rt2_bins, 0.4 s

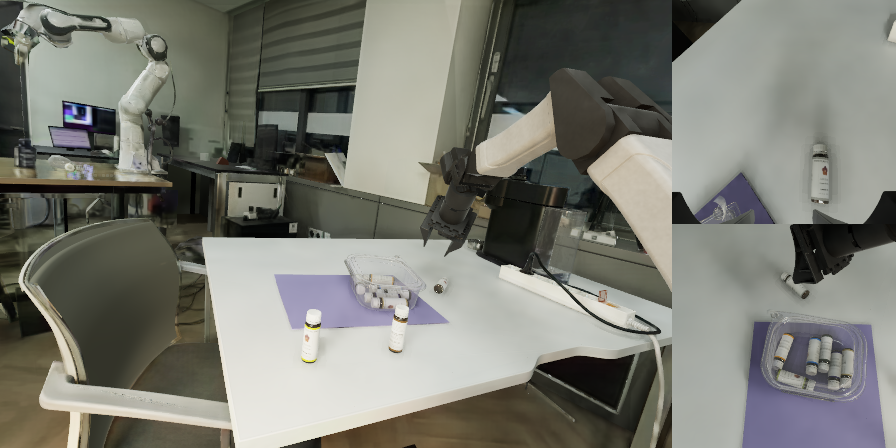R 602 -90 118, 66 -31 -68, -60 -76 -24, 50. Camera -80 371 307, 94 -28 -20, -26 -96 12

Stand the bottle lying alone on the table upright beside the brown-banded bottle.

0 142 113 120 112 139 125 84
